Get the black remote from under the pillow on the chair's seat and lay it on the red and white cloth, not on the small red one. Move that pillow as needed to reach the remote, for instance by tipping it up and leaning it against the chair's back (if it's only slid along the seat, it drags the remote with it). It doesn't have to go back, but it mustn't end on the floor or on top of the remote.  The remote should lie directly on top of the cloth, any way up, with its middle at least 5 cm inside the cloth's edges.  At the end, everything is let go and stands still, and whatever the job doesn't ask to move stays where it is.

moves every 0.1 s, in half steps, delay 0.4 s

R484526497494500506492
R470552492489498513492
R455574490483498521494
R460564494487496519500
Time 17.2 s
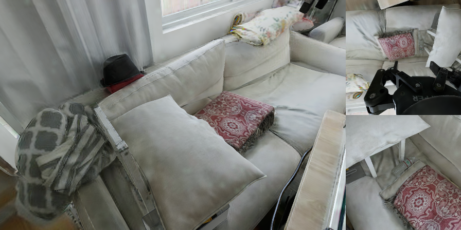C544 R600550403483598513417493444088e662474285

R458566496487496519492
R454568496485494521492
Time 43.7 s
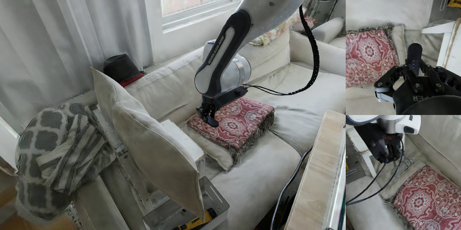C544 R533655398499600496418497443037e577499345

R538526580506496502490
R530520571506496504490
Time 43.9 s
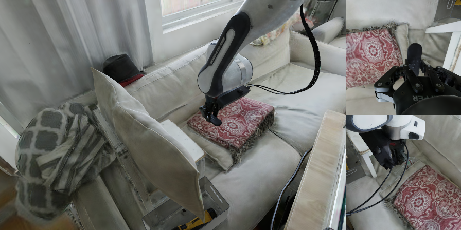C544 R538658402500600497418498443037e578501348

R532522572506496504490
R532522574504496502490
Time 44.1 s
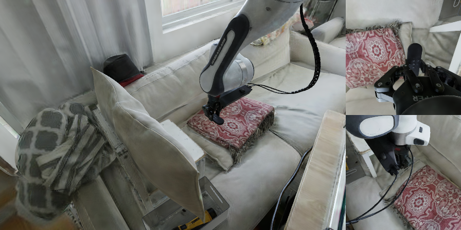C544 R540659405501600497417499444037e578502350

R538526582504498502490
R528520571
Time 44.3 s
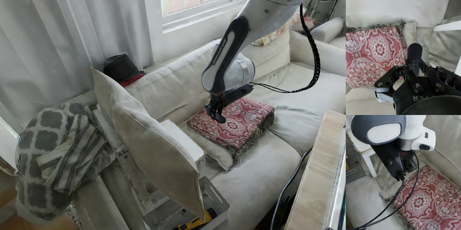C544 R544662410501600497418499443037e579504353

R532522572504498502490
R534522576506496502490
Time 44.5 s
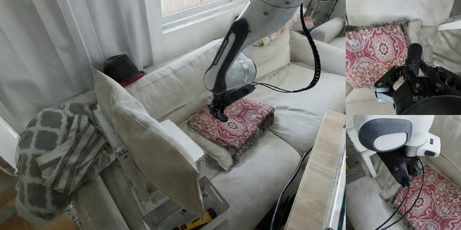C544 R548664414501600498418500443037e580507357

R540526582506496502490
R532520572506496502490
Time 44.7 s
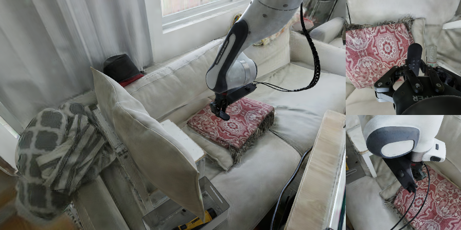C544 R551666418501600498418500443037e580508359

R534522576506496502490
R534524578506496502490
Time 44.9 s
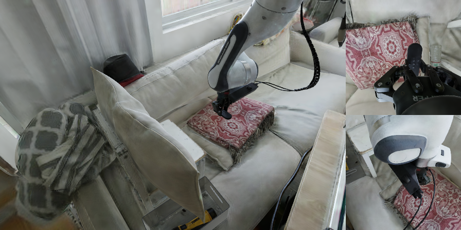C544 R555669423502600498417500444037e582511362

R539526586506496502490
R532520574
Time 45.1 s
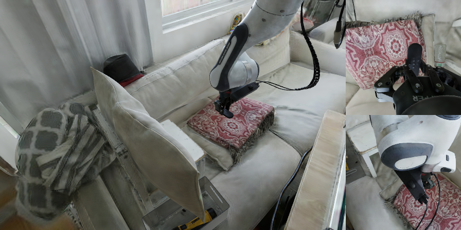C544 R558671426502600498418501443037e582513364

R534526574
R536530576
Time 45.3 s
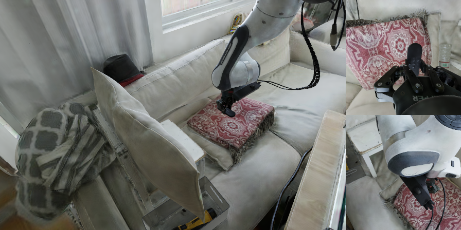C544 R562674431503600499418502443037e584516368

R538536580504498500490
R528526567
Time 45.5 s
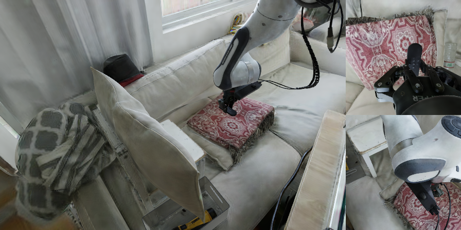C544 R565675435503600499418502443037e585518370

R523534561
R519538553
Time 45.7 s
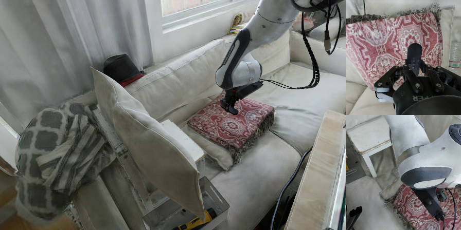C544 R568678439503600500418503443037e587521372

R517540549
R515538547
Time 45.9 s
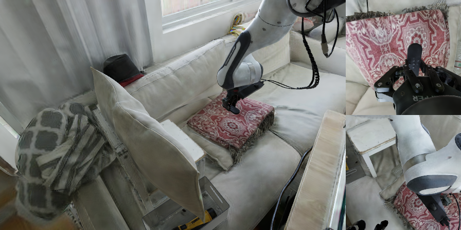C544 R571681443503600501418503443037e588525374

R510526542
R502520536
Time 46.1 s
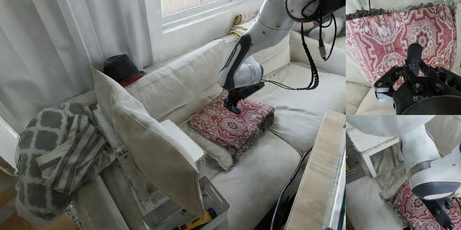C544 R574684446504600501417504444037e589528376

R498514530
R495512526
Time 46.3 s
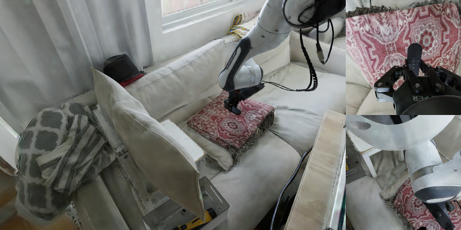C544 R576688448504600501418504444037e590533378

R495510524
R497510524
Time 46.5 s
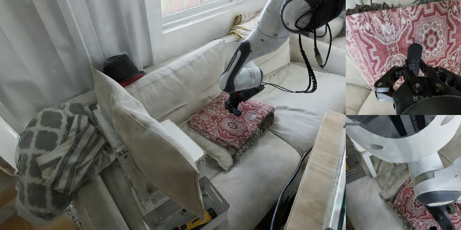C544 R577691449504600501418504444037e591535379

R497508524
R499508524
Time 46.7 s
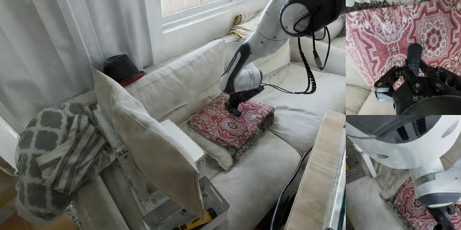C544 R577693450504600501418504443037e591538379

R499502522
R499500522
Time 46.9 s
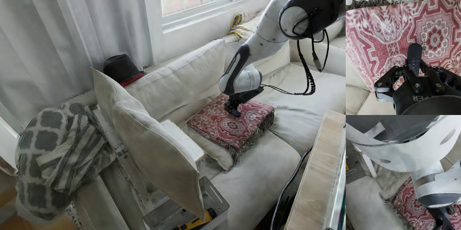C544 R577694450504600501418504443037e591539380

R499500520
R499498520
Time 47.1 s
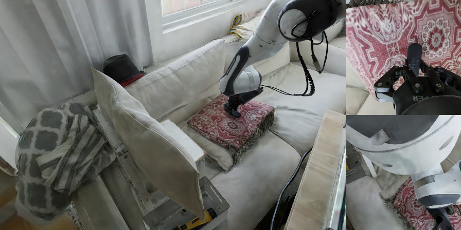C544 R577696450504600501418504443037e591540380

R499498520
R499498520
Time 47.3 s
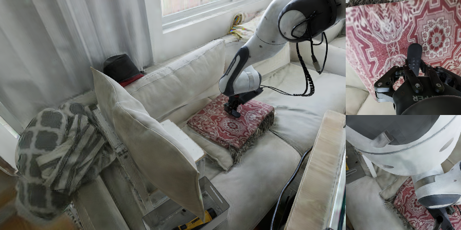C544 R577696450504600501418504443037e591541380

R501498520
R501498518
